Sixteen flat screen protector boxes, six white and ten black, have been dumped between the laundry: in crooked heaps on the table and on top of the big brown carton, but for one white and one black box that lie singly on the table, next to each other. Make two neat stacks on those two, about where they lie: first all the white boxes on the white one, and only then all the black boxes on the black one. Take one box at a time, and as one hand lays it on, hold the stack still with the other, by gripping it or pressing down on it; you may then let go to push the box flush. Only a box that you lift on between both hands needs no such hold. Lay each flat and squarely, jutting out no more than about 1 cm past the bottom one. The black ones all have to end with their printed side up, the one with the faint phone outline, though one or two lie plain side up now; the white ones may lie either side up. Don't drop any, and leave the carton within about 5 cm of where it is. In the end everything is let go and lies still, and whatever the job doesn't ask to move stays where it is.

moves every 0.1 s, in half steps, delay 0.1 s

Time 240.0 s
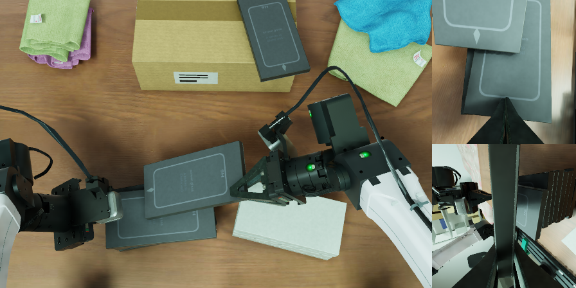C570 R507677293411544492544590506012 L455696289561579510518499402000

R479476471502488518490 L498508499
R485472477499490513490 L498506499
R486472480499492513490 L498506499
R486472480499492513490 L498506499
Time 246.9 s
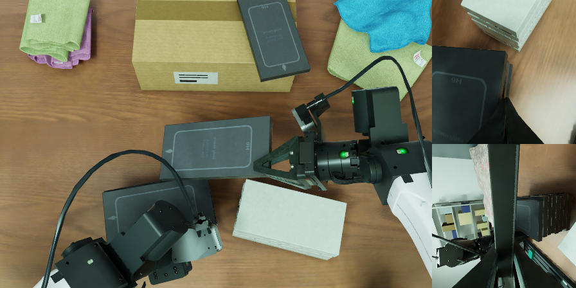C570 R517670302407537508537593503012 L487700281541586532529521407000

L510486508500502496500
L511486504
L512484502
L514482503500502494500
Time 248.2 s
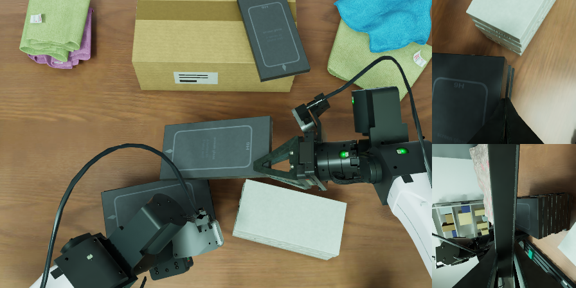C570 R517670302407537508537593503012 L489699282543585532529521406000

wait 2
L502490488502500501500
L504480478
L498462478500502500500
L491450486498500499500
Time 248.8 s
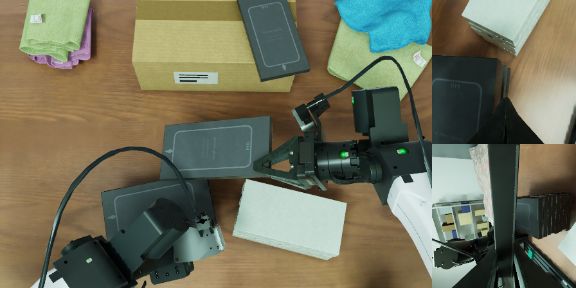C570 R517670302407537508537593503012 L489696279543585530527520406000

L471448504494502500500
L451450515490508498500
L450460517490512498500
L451470515492522493500
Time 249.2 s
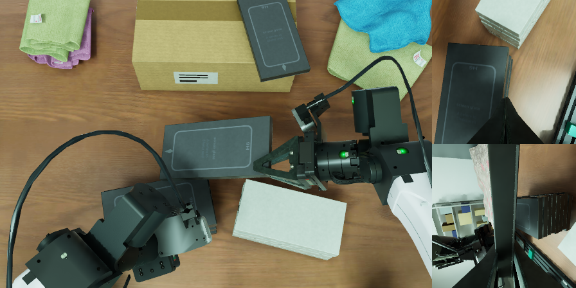C570 R517670302407537508537593503012 L482689281540588527530515406000

L445480515491526490500
L438486517490528487500
L467488509496530488500
L469488509502530484500
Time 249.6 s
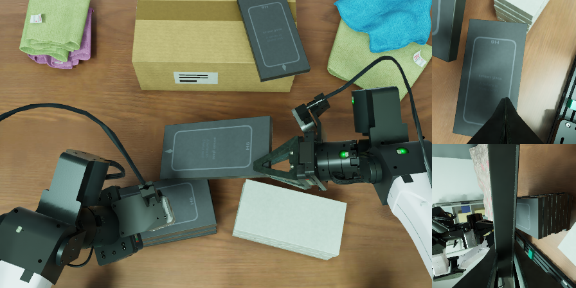C570 R517670302407537508537593503012 L470686285543588519530506405000

L453490510501526481500
L442488516502522477500
L444488517506524474500
L444488517510524474500
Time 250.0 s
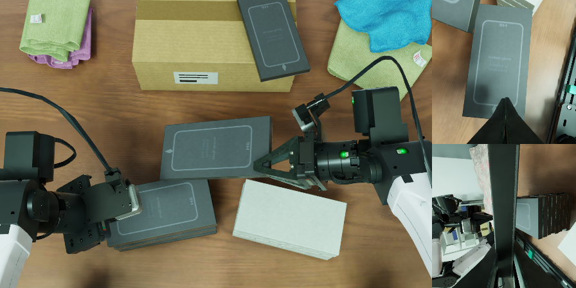C570 R517670302407537508537593503012 L460685287551586511528496404000

L470516510512522479500
L496544500511520487500
R486502486498492499490 L511552489507516492500
R471504470498484499490 L511552483498510493500
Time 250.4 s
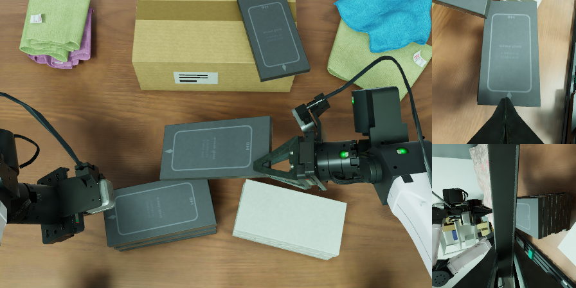C570 R516670302407537508537593503012 L453687291557581512521499402000

R457506456498476499490 L510540485497506492500
R453504450498472499490 L508532484496504494500
R468504462498478499490 L508524484496504494500
R472506468500482500490 L508522484496502494500
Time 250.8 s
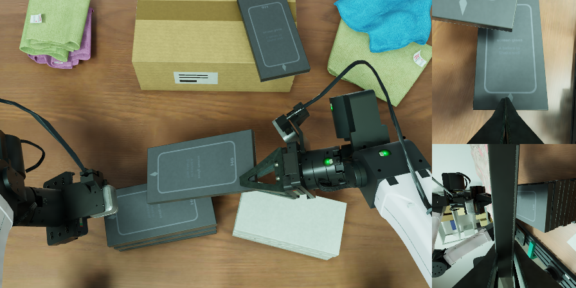C570 R510671295407537496537593504012 L454692291558581512518501402000

R475506471504484501490 L508522484494502493500
R474508468501484503490 L508522484494502493500
R480510473499488502490 L508520484494502493500
R484510481500490500490 L508520484494502493500
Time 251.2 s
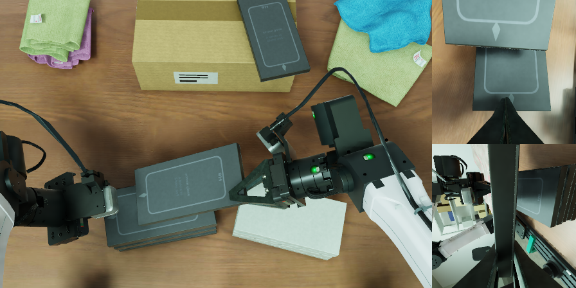C570 R507673291408537488537593507012 L454693291558581512518501402000

R484510485502492501490 L508522484494502493500
R485512490502494501490 L508522484494502493500
R488512491 L508520484494502493500
R490510494 L508522484496500494500
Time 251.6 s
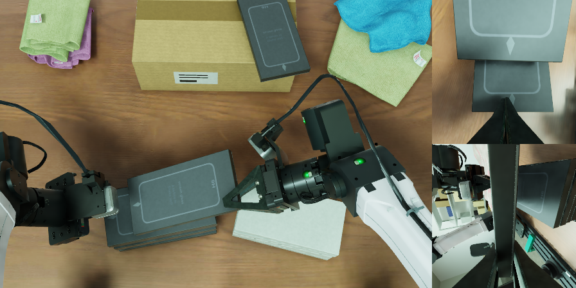C570 R504674289408537485536593510012 L454694291558580512518501402000

R488508498498500499490 L508524484495500496500
R491502501 L506522483493500495500
R496500500 L506520483493500495500
L506520483493500495500
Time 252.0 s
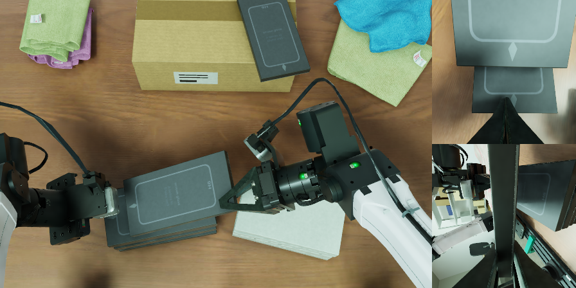C570 R503675289408536485535593511012 L453695292558580513518503402000

L507520481491500495500
L508518479491502495500
L507516481491500495500
L507516481493500495500
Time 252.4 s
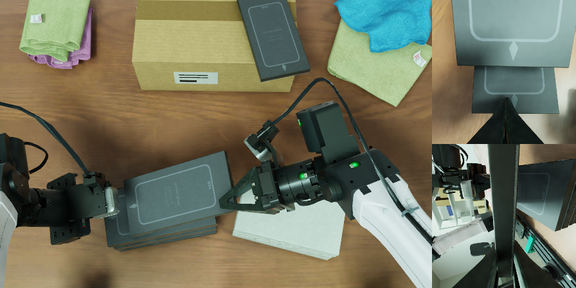C570 R503675289408536485535593510012 L453695292558580513518502402000

L507516481493500495500
R499496502 L506514485495502496500
R499496504 L503512486
R499496504 L500510489
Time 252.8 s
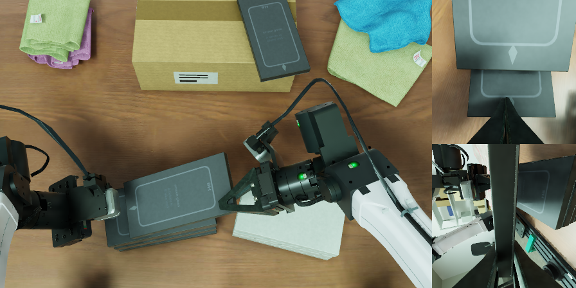C570 R503676288408537484536593509012 L454696291560579512518501402000

R499494504 L499510491
R499496504 L499508491
R499496502 L499508491
L498508493
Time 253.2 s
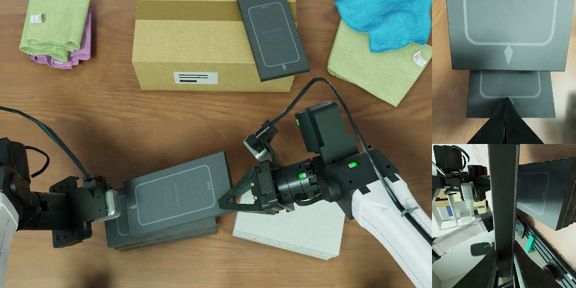C570 R503675289408537485536593509012 L455696291561578512518501402000

L498508493
R488500504503500499490 L498508493
R476502506503502497490 L498508493
R479506505 L498508493
R489514502496502494490 L498508493
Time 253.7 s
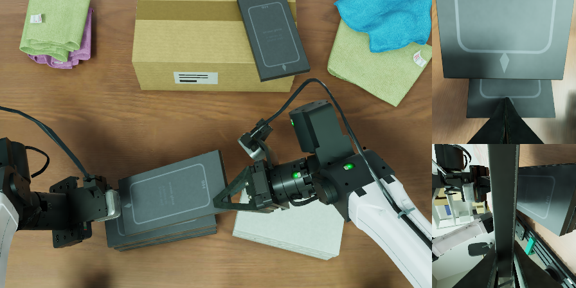C570 R500675289408537485536593513012 L455696291561578512518501402000

R495520502494500493490 L498508493
R493522502496500494490 L498508493
R493520502 L498508493
R493516502499498497490 L498508493
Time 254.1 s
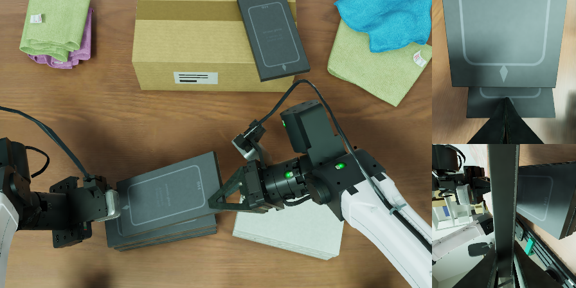C570 R498677289410539484538592511012 L455696291561578512518501402000

R496516500496498499514 L498508493
R497514501498498499509 L498508493
R508510501501500503515 L498508493
R514512503504502506507 L498508493
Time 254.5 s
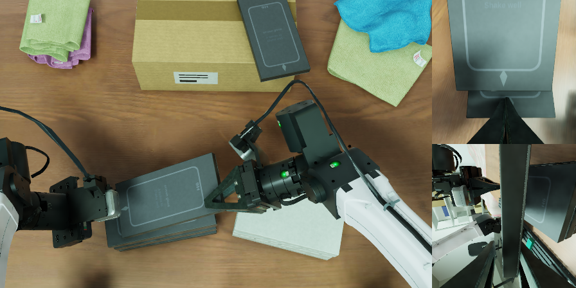C570 R498679290410540483539592509023 L455696291561578512518501402000

R518532505502502505516 L498508493
R520556499499502502513 L498508493
R523568496496502500506 L498508493
R521572495 L498508493
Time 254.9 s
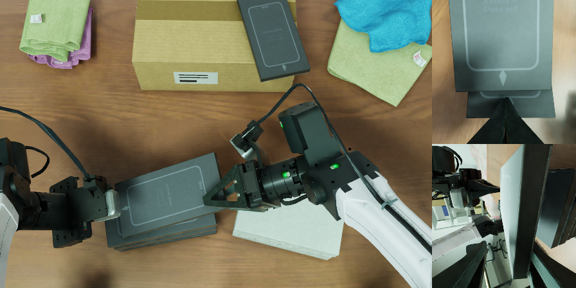C570 R498682291409539485537592512040 L455696291561578512518501402000

R520566493 L498508493
R518562492 L498508493
R520558486492500499509 L498508493
R521558485488500498508 L498508493
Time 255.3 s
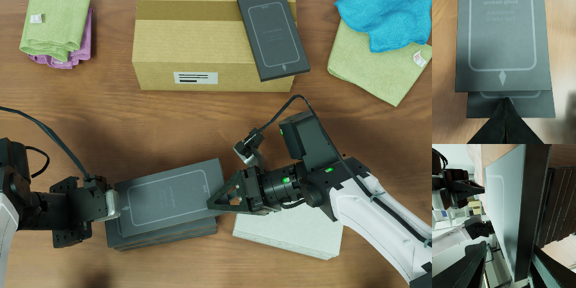C570 R500691291409539485538592511042 L455696291561578512518501402000

R517542485492500499500 L498508493
R513524488 L498508493
R513504499501500503500 L498508493
R513492505503500503500 L498508493
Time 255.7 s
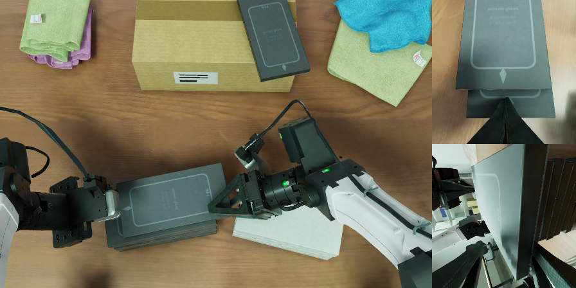C570 R500695291410540483539592509048 L455696291561578512518501402000

R524490505 L498508493
R531486508505500504500 L498508493
R542490508505500504500 L493498506501500503500
R547490507507498505500 L491486518506498500500
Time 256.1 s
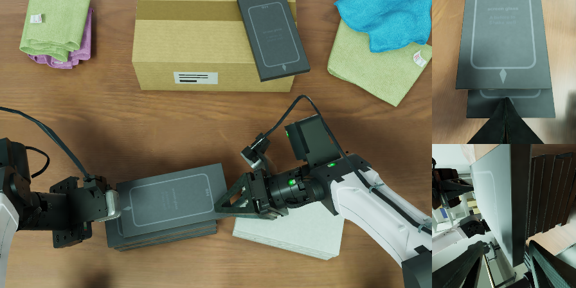C570 R504694290410541482540591505048 L455696291561578512518501402000

R550492511510498506500 L493466512
R549496512512498507500 L495446507504500501500
R544500515536478501500 L494428510507500503500
R538502519557458496500 L492416521514500503500
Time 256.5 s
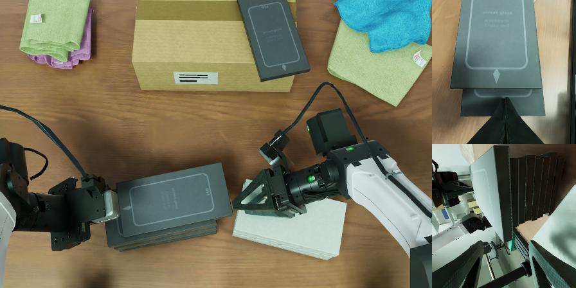C570 R511693291411541482541591503048 L455694289562578508518496402000

R520508521576442493500 L493424523516500504500
R509516514583436491500 L493438523516500504500
R507520509582434489506 L494456521514500503500
R508524507579434485506 L495468518512500502500
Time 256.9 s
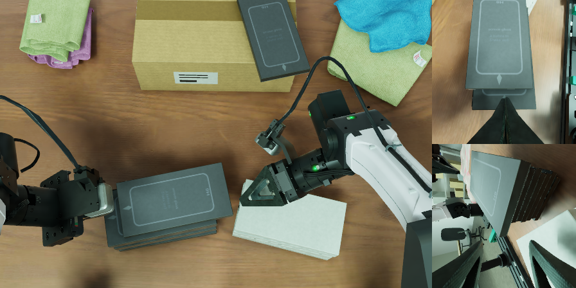C570 R513691294418551474539583540049 L454686289562578509518497402000

R511520511577436485506 L495474518512500502500
R511516511575440484500 L496476516512500502500
R510516513575438484500 L496476516512500502500
R510516519576438482500 L496476516512500502500
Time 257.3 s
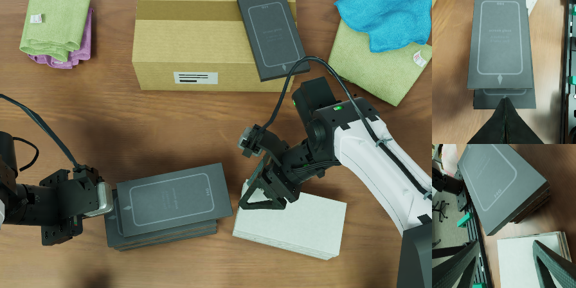C570 R513693296431567473522555580056 L454685289562578509518497402000

R508514518574438481506 L496476516512500502500
R505516515572440481506 L496476516510500502500
R502516511570440480500 L497480514510500502500
R499516513571440478500 L499486508506500500500
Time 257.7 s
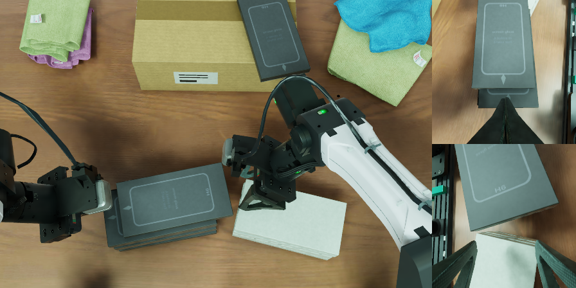C570 R511695298443579479500526597061 L454684291561578511518500402000

R506514507550458483500 L500492504
R515514499527476487500 L501496503
R521516495511490489500
R516514493505494493500
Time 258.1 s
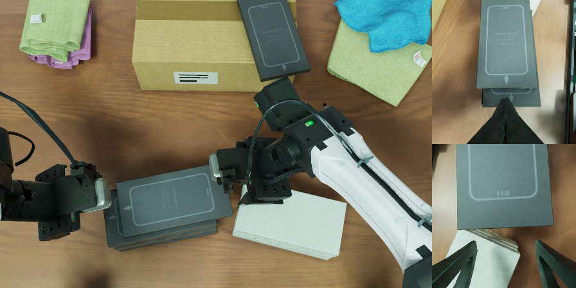C570 R510695301451586489481502598061 L454683291561579512517502402000

R514512491502496494500
R513512490
R510510491
R507506494
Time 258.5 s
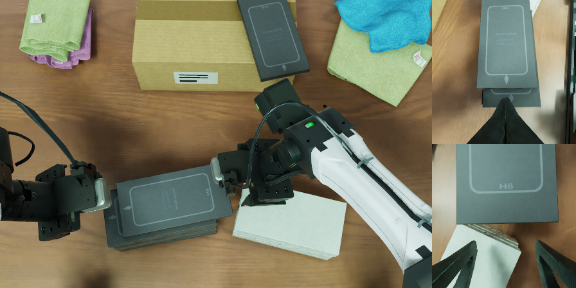C570 R511696300453588489479501598061 L454683291561578512517502402000

hold
hold
hold
hold
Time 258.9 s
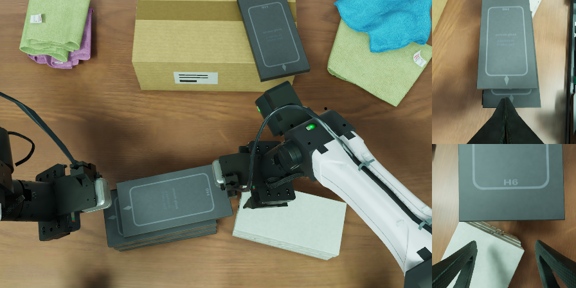C570 R512697299454588489479501598061 L454682291561578512518502402000

R490498505499502502500
R480496507499504502500
R476496506
R473498504498506499500
R467496502498508499500
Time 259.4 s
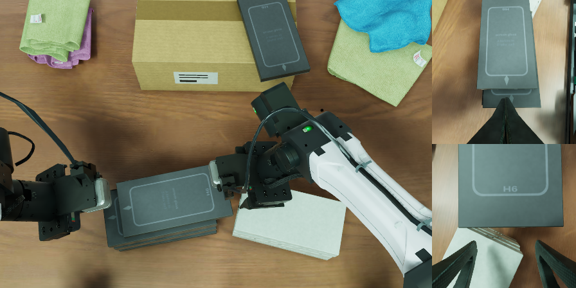C570 R510696299453588489478500598061 L454682291561578512518502402000

R463496501498508499500
R467496502497508501500
R471496502497506501500
R477498500
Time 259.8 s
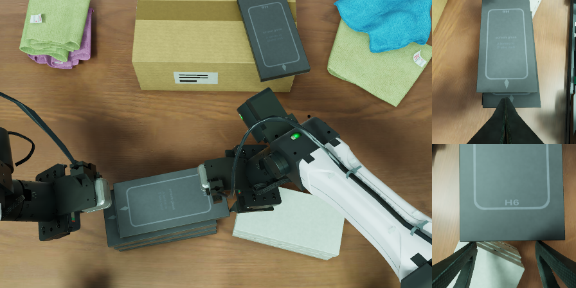C570 R505696298453588490479500598061 L454682291561578512518502402000

R477498498
R479498498496504499500
R480498497
R478498496496502499500
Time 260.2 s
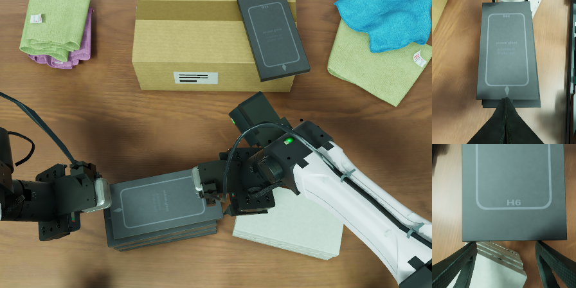C570 R503696297453588490479500598061 L454682291561578512518502402000

R481498499
R484498502
R489498506
R489498506
